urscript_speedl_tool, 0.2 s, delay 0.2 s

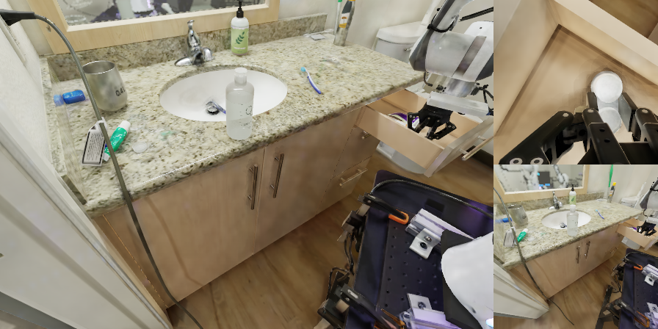R 583 489 612, -9 98 -18, -89 0 45, 28. Camera 366, 2 71 71, 100 -3 0

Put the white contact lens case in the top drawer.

speedl(in_tool([0.000, -0.001, -0.003, 0.01, 0.00, -0.01]), a=5)
rq_move(138)
